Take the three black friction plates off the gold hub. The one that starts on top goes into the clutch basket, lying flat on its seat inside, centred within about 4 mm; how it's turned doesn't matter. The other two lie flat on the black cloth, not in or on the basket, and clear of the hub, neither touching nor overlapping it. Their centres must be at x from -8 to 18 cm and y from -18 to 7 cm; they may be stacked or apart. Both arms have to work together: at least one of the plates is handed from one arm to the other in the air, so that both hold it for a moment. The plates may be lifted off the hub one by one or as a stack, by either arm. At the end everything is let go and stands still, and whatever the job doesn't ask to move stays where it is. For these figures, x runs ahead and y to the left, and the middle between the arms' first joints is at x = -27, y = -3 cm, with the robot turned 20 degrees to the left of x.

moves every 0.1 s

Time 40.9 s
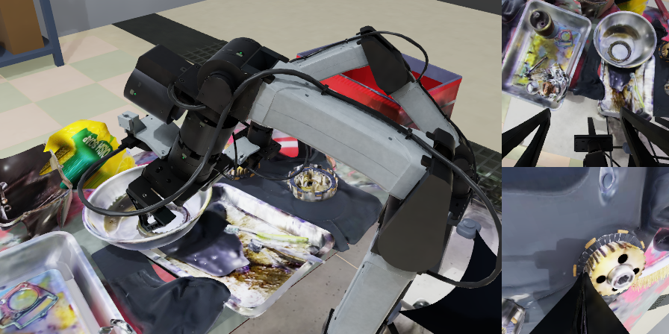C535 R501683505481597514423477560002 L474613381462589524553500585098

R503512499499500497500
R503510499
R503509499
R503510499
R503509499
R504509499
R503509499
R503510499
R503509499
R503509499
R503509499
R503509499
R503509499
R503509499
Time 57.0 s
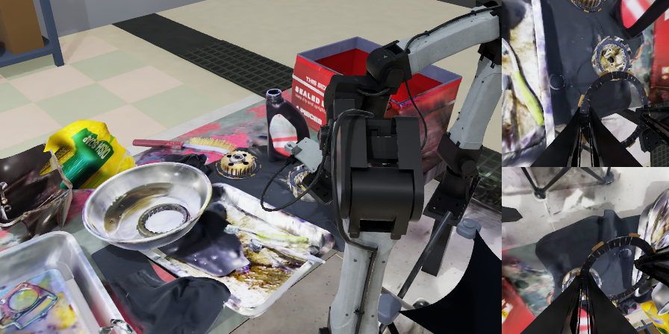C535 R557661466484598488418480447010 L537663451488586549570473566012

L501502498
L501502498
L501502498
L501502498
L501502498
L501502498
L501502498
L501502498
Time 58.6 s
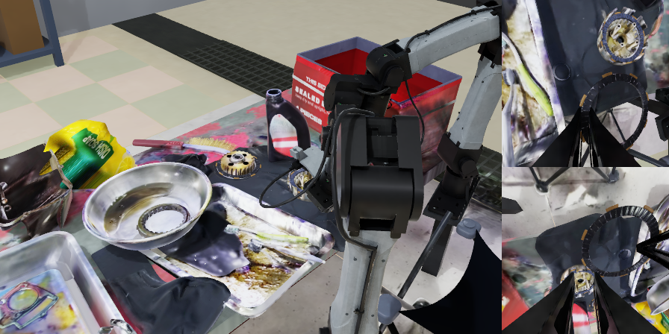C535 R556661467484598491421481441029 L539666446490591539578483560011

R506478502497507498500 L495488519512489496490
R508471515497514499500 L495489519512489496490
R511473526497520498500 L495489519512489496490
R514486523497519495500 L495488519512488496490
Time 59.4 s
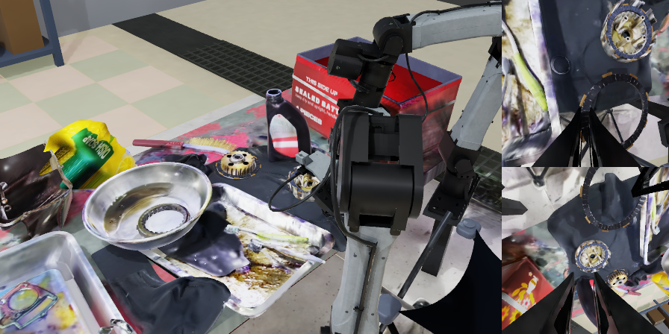C535 R557650483480598496409480464029 L542669444485592535573486567011

R475508519495529498476 L494496516513460498490
R464512514495529498476 L493492518515460499490
R465512508495525499489 L492488520516464499490
R463512508496526501500 L493488520517465499490
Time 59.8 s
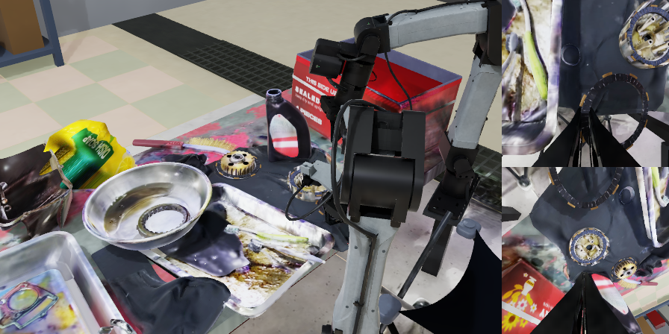C535 R548652488481598499404481482001 L543673443475592529558490581011

R461511509496527501500 L494490519516464499490
R463511509496525501500 L495491519516467499491
R461514510496526501500 L496493518515466500491
R462516511496528502500 L496493516516465500491
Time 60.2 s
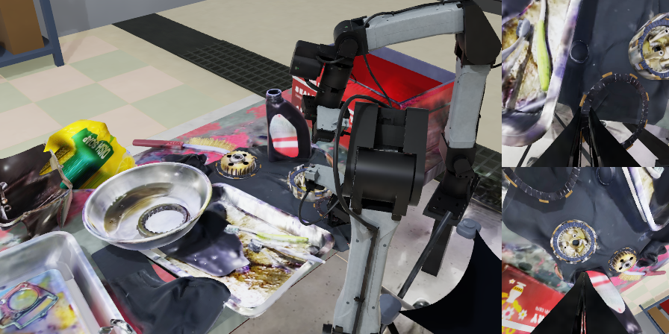C535 R537654491480598503402480498001 L544674442468592524542491590011

R467515509496526502500 L495492517516467500491
R466519512496527502500 L496496515516466500491
R464521514496528502500 L496499515515465501491
R469519511496525502500 L496499516515469501491
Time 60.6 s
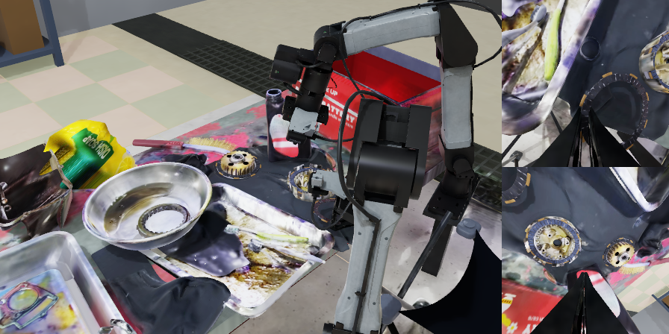C535 R526657495479597508404478515001 L546677442462591517525492597011

R468521512496526503500 L495506516515474501491
R468522513496528503500 L493511515516478500491
R471519511496525503500 L493509517516481500491
R469524513496526503500 L494511517516483500491
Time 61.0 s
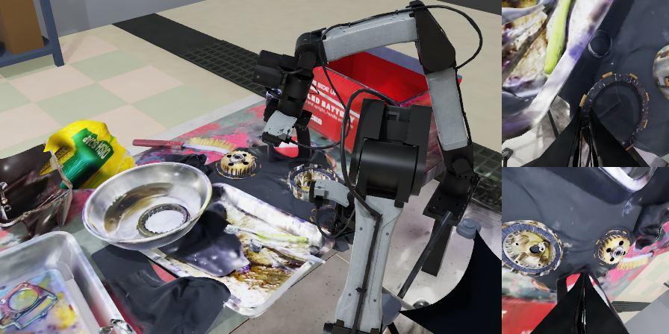C535 R517661499479597512408476531001 L546681441460591514516492598011

R470526513496526502500 L494510518516485500491
R470525512496524503500 L494509518516486500491
R477529509496521502500 L494506518516486501491
R485530506495517501500 L495502520516486501491
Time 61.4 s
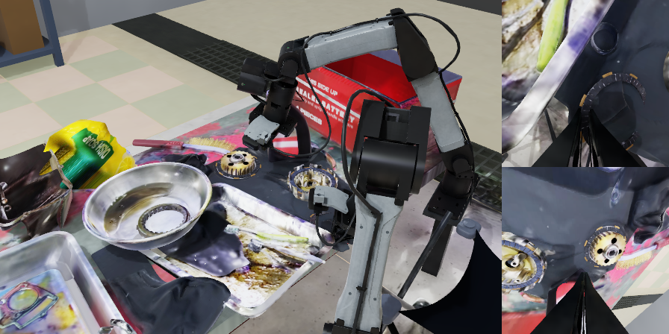C535 R510666503479597515413475543001 L545685441460591514515492599011

R487529504495515500500 L495501519515487500491
R487527504496513501500 L494501517514487500491
R488524503496512501500 L494501515514487500491
R491522502496511501500 L494501515513487500491
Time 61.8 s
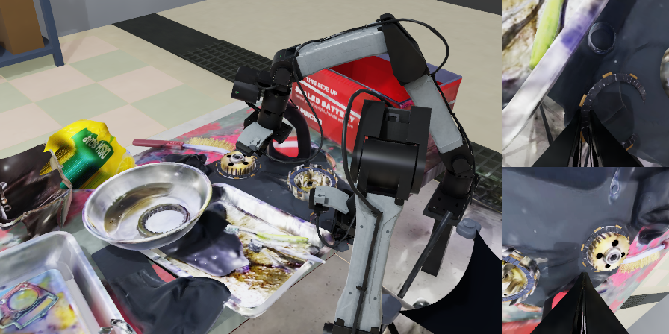C535 R507672504481597516415475547001 L546685442460590516515489598011

R491520502496511501500 L494502514513487500491
R492521502496511501500 L494502513513487500491
R492520501496510501500 L494502513512487500491
R494518500496510500500 L494504512512487500491
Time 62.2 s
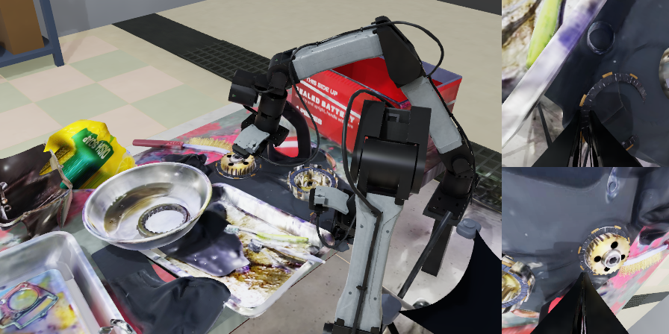C535 R505674505481597516416475549001 L546686443460590516514488598011

R495516499496509501500 L494505512512487500491
R497514499496509501500 L493505512512488500491
R499514499496509500500 L493504511511488500491
R499514499496509500500 L493504510510488500491
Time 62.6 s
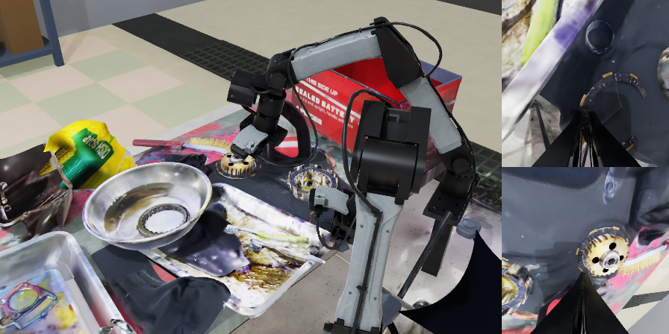C535 R505674505480597516417475549001 L546686444460590518514487598011

R499514499496509500500 L493503509510488500491
R499514498496509500500 L493503509510488500491
R499515498496509500500 L493503509510488500491
R499514498496508500500 L493503509510488500491
R499514498496508500500 L493503509510488500491
R499515498496508500500 L495503508509489500491
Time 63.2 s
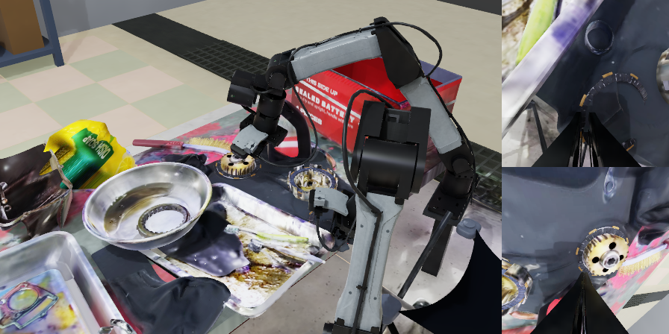C535 R505674505480597517417475550001 L545687444459589519512485598011

R499515498496508500500 L496501506508490500491
R499515498496508500500 L497500505506492499491
R499514498496508500500 L497500506506492499491
R499515498496508500500 L497500506506493499491
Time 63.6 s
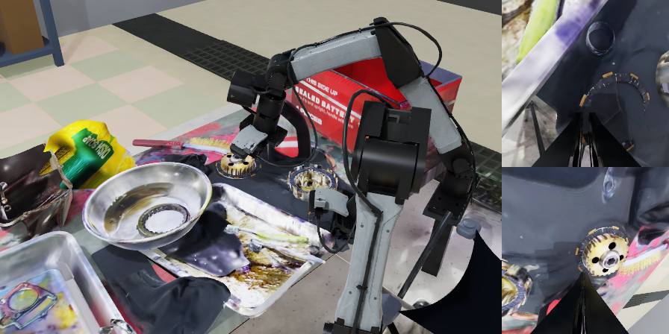C535 R504674505480597517417474550001 L545687444458589520510483598011

R500514498496508500500 L497500506506493499491
R500513498496507500500 L497500505505493499491
R500512498496507499500 L497500505505493499491
R501513498496506499500 L497500505505493499491
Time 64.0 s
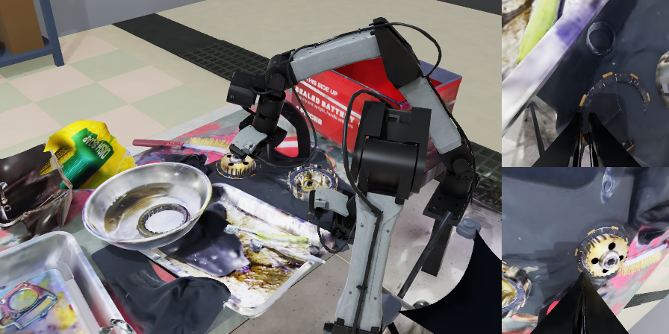C535 R504675505480597517418474551001 L545687444458589520510483598011

R501512498496506499500 L497500506505493499491
R501511498496506499500 L497500506505493499491
R501511498496506499500 L497500506505493499491
R501511498496506499500 L497500505505493499491
R501511498496506499500 L497500506505493499491
R501511498496506499500 L497500505505494499491
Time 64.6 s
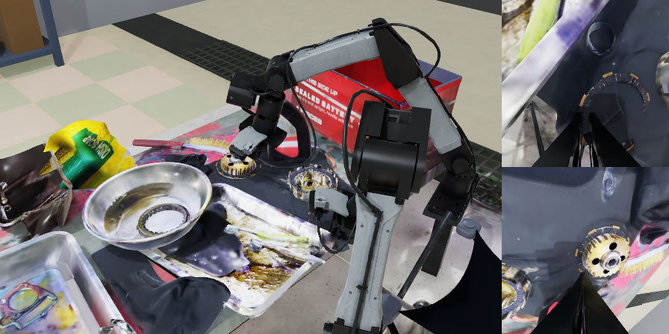C535 R504676505481597516418475552001 L545687444458589520510483598011

R501509498497506500500 L497500505505494499491
R500505498498504500500 L497500506505494499491
R499502498 L497500506505494499491
R499502498 L497500506505494499491
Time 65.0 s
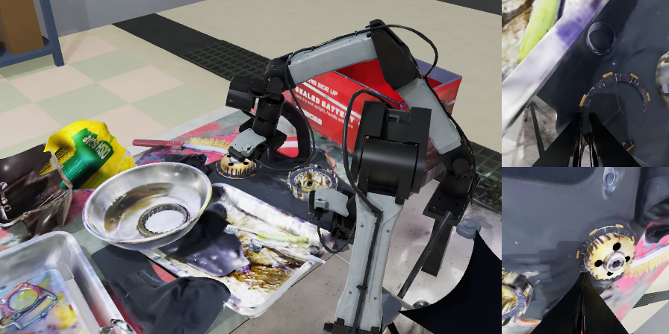C535 R505677505482597516420476556001 L545687444458589520510483598011

R500502498 L497500505505494499491
R499501498 L497500506505494499491
R499501498 L497500506505494499491
R499501498 L497500506505494499521
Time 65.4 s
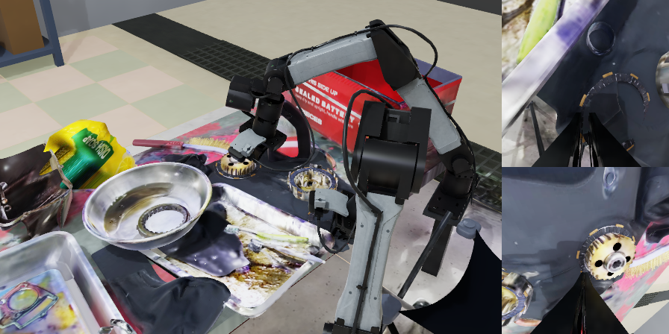C535 R505677505482597516421476556001 L545687444458589520510483598013

R499501498 L497500505505494499521
R499501498 L497500505505494499516
L497499505505494499500
L497498505505494499500
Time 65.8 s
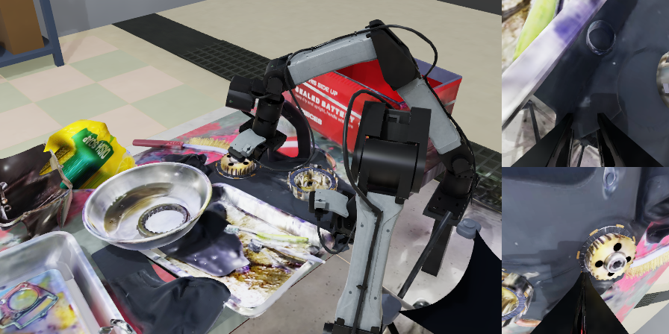C535 R505677505482597515421477556001 L545687445458589520510483598030

L497498505505494499500
R500504501500499500500 L500487503505494499500
R500509502501497498500 L503476501505494499500
R500511502501497498500 L506462499505494499500
R500513501501496497500 L508448499506493499500
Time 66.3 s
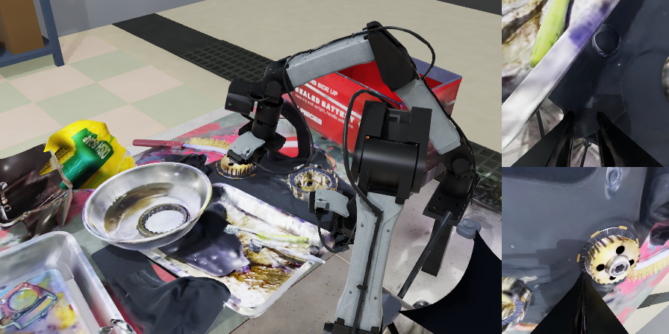C535 R504680505483597515420478556001 L545685442457589516509487599030

R500509501501496498500 L510441503509494498500
R499506501501496499500 L506437500509494498500
R499504501501496499500 L501439495508495498500
R500504501501496499500 L498444493506495499500
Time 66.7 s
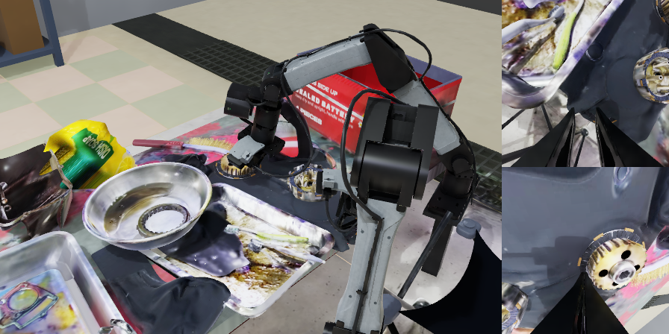C535 R504682505484598515419478555001 L548672442457589518510484598030

R500505501501496499500 L493446487506501498500
R500505501501496499500 L488448482507508498500
R500504501501497499500 L489459485506507498500
R499504501 L488468484505512498500
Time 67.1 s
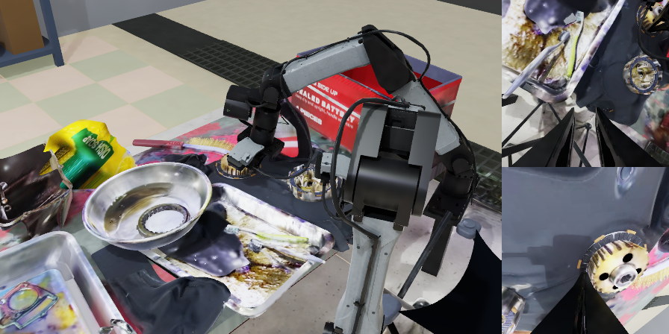C535 R504683505484598515418479553001 L546659436460588524519482597030

R498504501501498500500 L486477485504515498500
R498504501 L483480481504519497500
R498503502 L485474484506521496500
R500505501501498499500 L487472488508523495500
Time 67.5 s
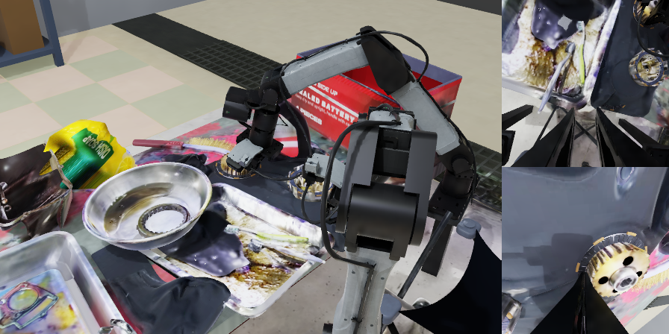C535 R503684505483597515418478553001 L539656427464589529537485592030

R503507501501498498500 L489474488507524495500
R504509501500498497500 L490477488506523495500
R504509501500498497500 L493479491506522495500
R504510500500498496500 L495481494506519496500
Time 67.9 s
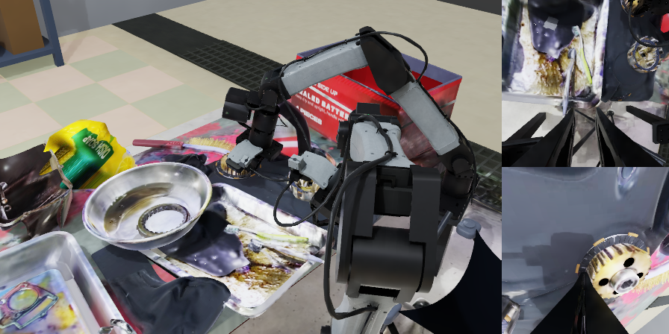C535 R503685505484597515418478553001 L534652420473590535556485581030

R504509500500498497500 L500484499507513496500
R505509500500498496500 L501485501507510496500
R506509500500498496500 L501485501507508496500
R506509500500498496500 L498484500508507496500
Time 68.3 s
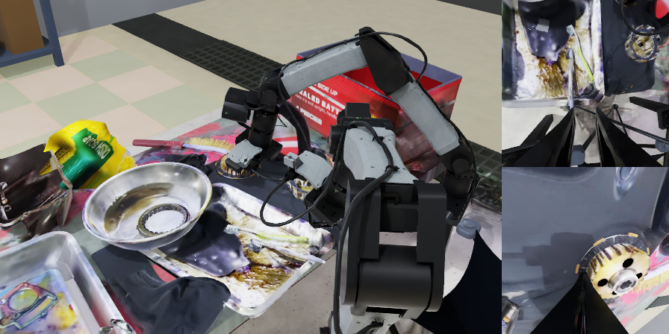C535 R503685505483597515418478553001 L532651418478590537566486574030

R506509500500498496500 L498484499508506496500
R506509500500498496500 L498484499508506496500
R506509500500498496500 L499484500507506496500
R506509500500498497500 L500485501507505496500
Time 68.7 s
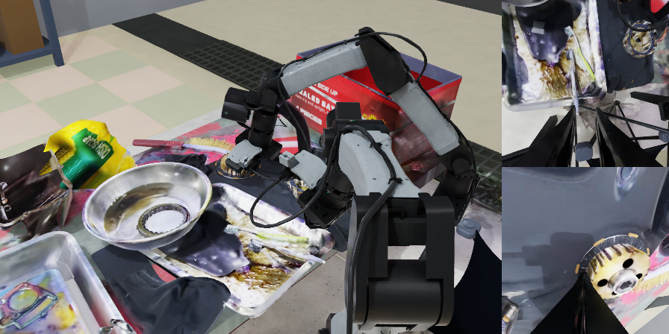C535 R503685505484597515418478553001 L531650416482591538572486568030

R506509500500498497500 L501486503508502496500
R506509500500499497500 L502486504508500496500
R506509500500499497500 L502487505508499496500
R506509500 L502487506508498496500
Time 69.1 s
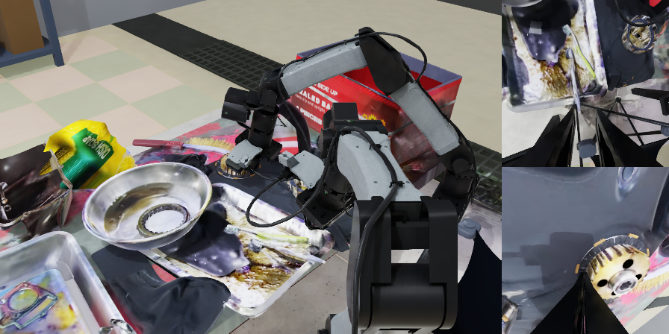C535 R503685505484597515417478552001 L531649415484591538574486565030

R506509500 L502487507509497496500
R506509500 L502487507509496496500
R506509500 L501487507509496496500
R506509500 L501486507509496496500
R506509500 L501486507509496496500
R506508500 L501486507509496496500
R506509500 L501486507509496496500
R506509500 L501486507509496496500
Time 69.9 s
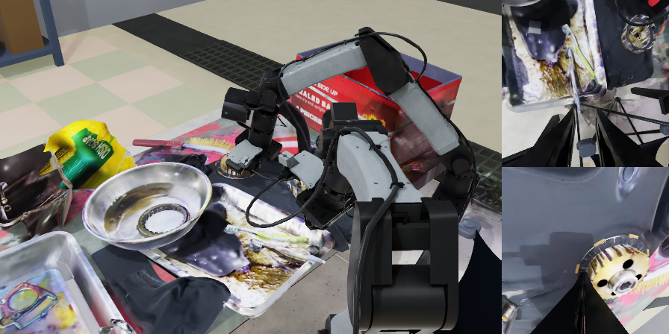C535 R503685505484597515417478551001 L531649415484591539574485565030

R506509500 L501488507508497497500
R506509500 L501490507507497497500
R506508500 L501494506505498498500
R506508500 L501495505503498499500
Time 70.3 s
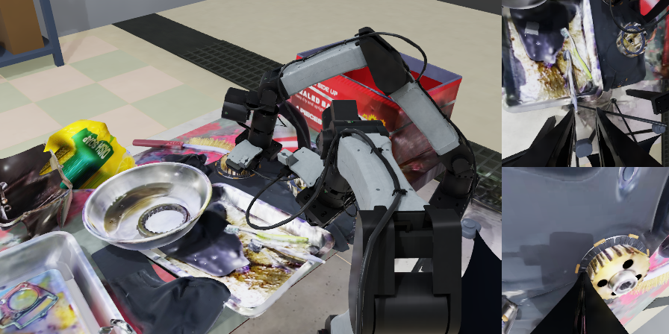C535 R503685505484597515417478551001 L531647416485589542573481566030

R506509500 L500496505503498499500
R506509500 L500496504503498499500
R506508500 L500496504
R506508500 L500496504
R506508500 L500496504
R506509500 L500496504
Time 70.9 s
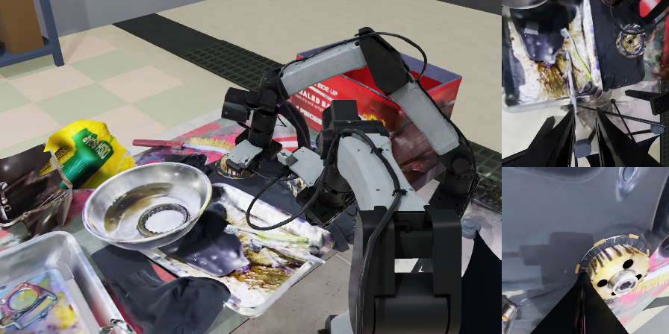C535 R503685505484597515417478551001 L531647416485589543572480566030

R505508500 L500496504
R506508500 L500497503
R506508500 L500498502
R506509500 L500498502
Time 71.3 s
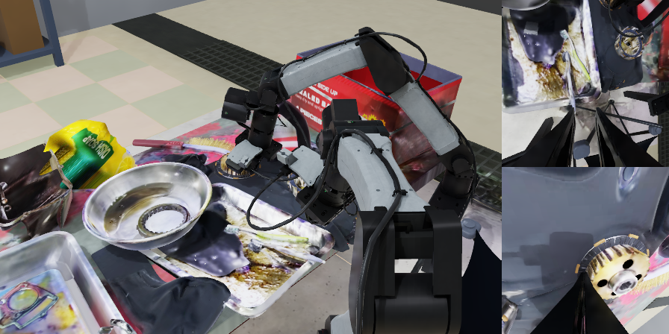C535 R503685505484597515417478551001 L531647417485589544572479566030

R506508500 L500498501
R505508500500500497508
R506509500500500497508
R505509500500501497506
R504509501
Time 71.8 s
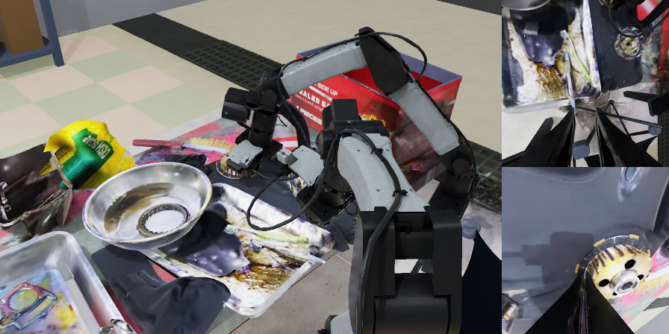C535 R503685505484598515417479551006 L531647417485589544572479566030

R504509501
R504509501
R507509500500501497510
R510510500500501495510
R509510500500501496507
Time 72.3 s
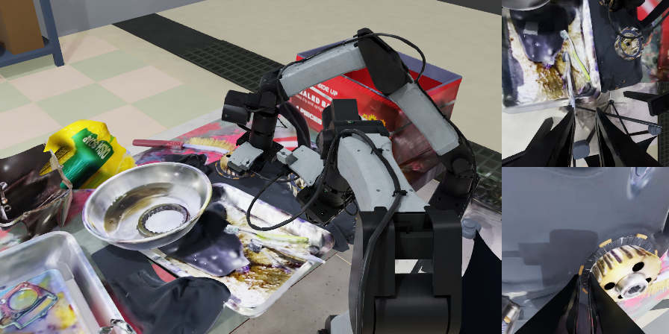C535 R504686505486598514416481551015 L531647417485588544572479566030

R506504501
R506504501
R506504501
R506504501
R506504501
R506504501
R506504501
R506504501
R506504501501501498485
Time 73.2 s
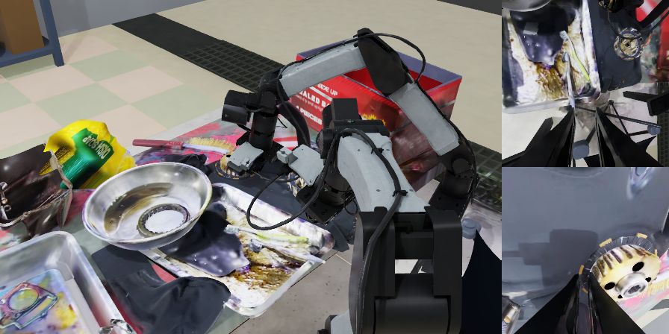C535 R503686505486598515417480551012 L531646417485588545572478566030

R506504501501501498485
R508505500500500497491
R508505499500500497492
R508505499500500497492
R506498500500500499492
R505490500500500500492
R503481500501500502492
R501471500501500505492
R500460501501500508492
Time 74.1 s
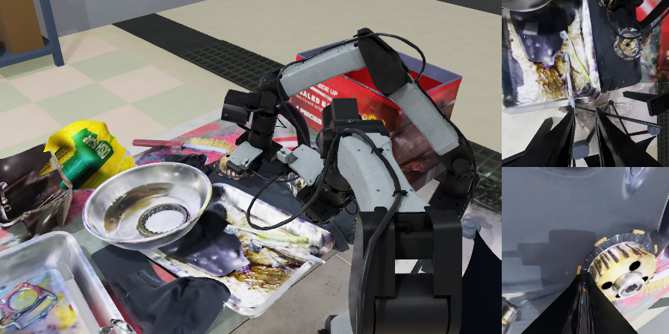C535 R503686505485598515417479551009 L531646417485588545572478566030

R498448501502500510492
R495435501502500514492
R492426501503500516492
R502429492502497515492
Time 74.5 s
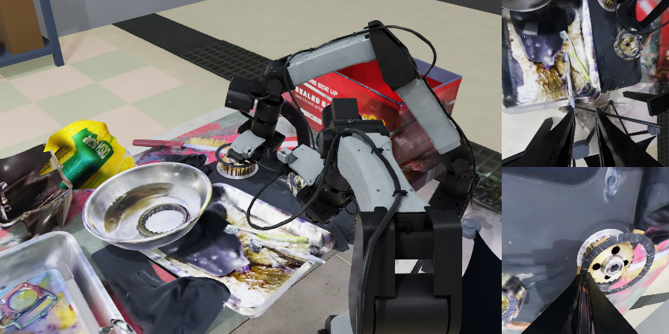C535 R503676506479597516418474551009 L531646417485588545572478566030

R514436483501494512492
R525452474500491510492
R527462467500488509492
R522470467499488510492
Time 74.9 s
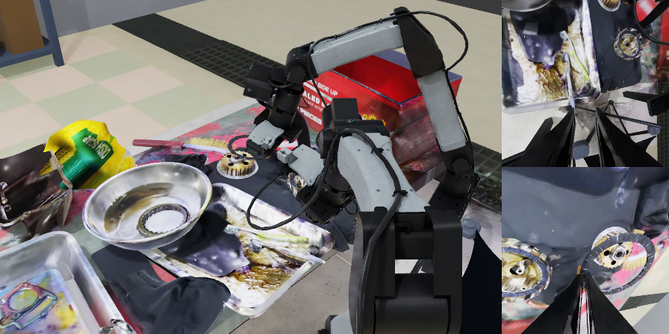C535 R514669499477596513415473545009 L531646417485588545572478566030

R518472468499488511492
R517472470499488513492
R516472472499489513492
R516471470499489513492
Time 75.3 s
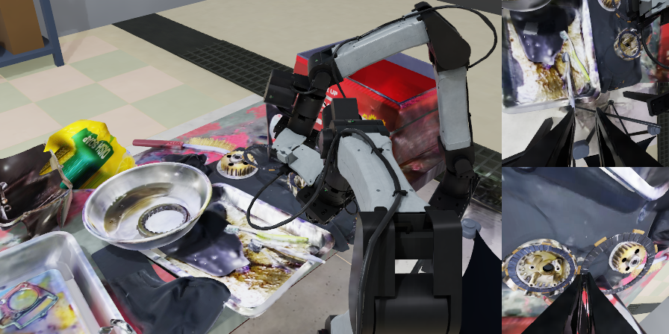C535 R523669491475596509411474536009 L531646417485588545572478566030

R516472469499488513492
R516475470499489512492
R518476469498489512492
R519477469498489512492
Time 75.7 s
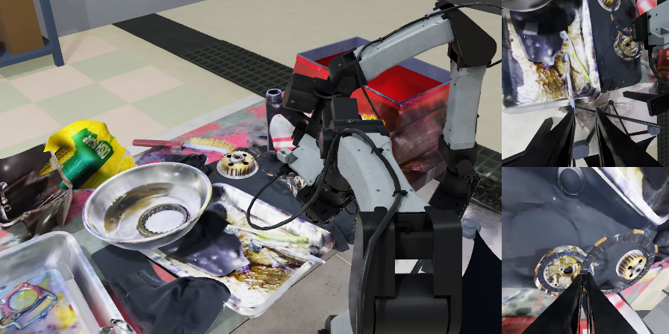C535 R532668482471596504408471525009 L531646417485588545572478566030

R518478471498489512492
R519478469498489512492
R520479468497489512492
R519480470497490511492
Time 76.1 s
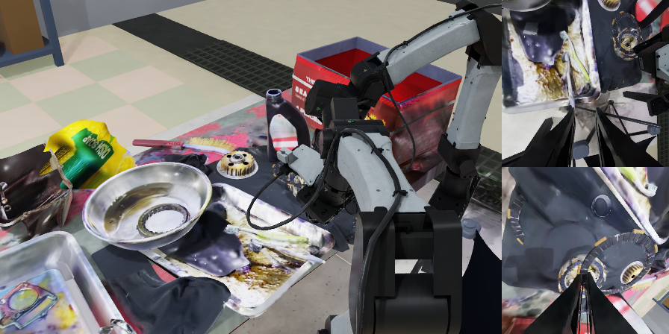C535 R542667473468595500406469514009 L531646417485588545572478566030

R520481470497490511492
R521482469496489510492
R520483471496490510492
R520489472497491507492
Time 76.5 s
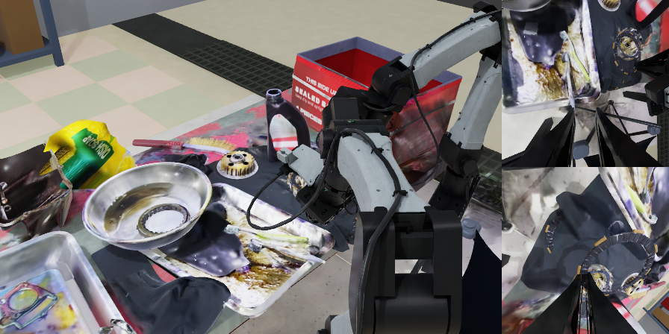C535 R551667464466594494406466502009 L531646417485588545572478566030

R519495475498493505492
R518500478498494503492
R510496486498497504492
R503496493499500503492
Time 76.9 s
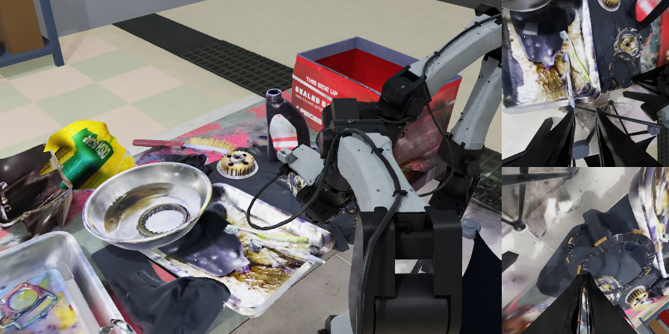C535 R558671458471595492405471494009 L531646417485588545572478566030

R498497496499502503492
R498501497500502501492
R499503498500502500492
R498502498500502501492
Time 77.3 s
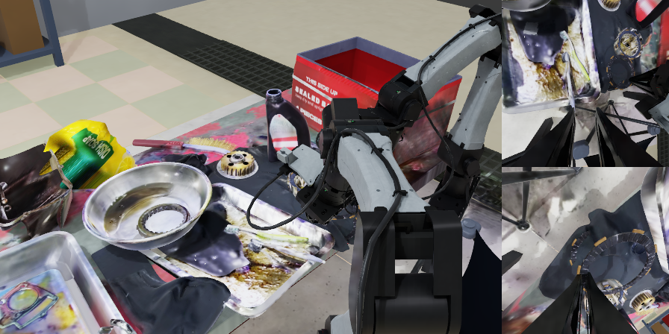C535 R559674458476597494403475493009 L531646417485588545572478566030

R498500498500501502492
R497499497500501502492
R498500497500501502492
R497499497500501502492
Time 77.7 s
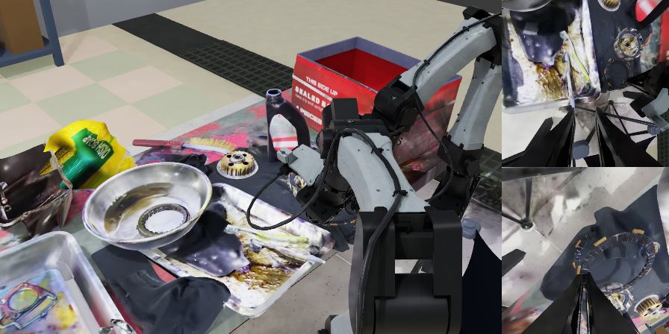C535 R559677458480598495402479493009 L531646417485588545572478566030

R496496497499502504492
R495493498499502505492
R495491498499502505492
R495491498499501505492
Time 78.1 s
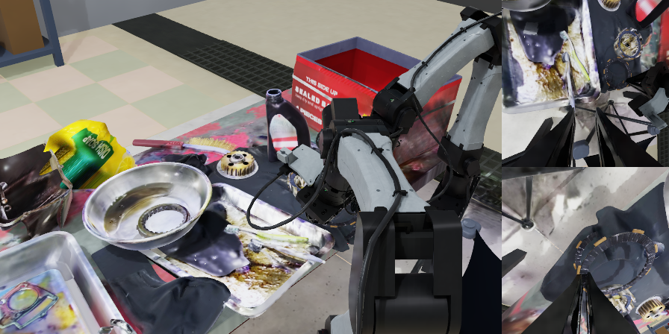C535 R559678458480598496402480493009 L531646417485588545572478566030

R495491498499501505492
R496491498499501505492
R495491497499501505492
R495491498499501505492
R496491498499501505492
R495491498499501505492
R495491498499501505492
R495491498499501505492
R495491498499501505492
R495491498499501505492
R496491497498501505492
R496491498498501505492
R497492498499501504492
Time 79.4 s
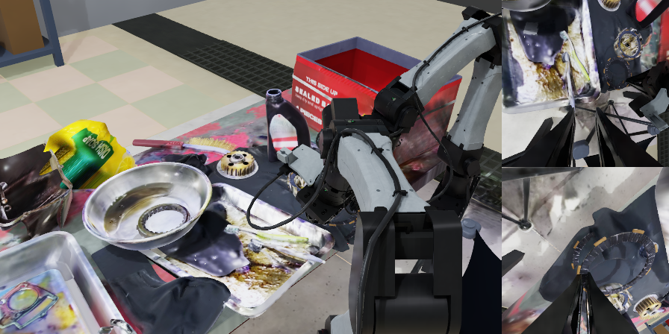C535 R559677458478597496403478493009 L531646417485588545572478566030

R499495499
R499497500
R499497500
R499497500
R499497500
R499497500
R499497500
R499497500
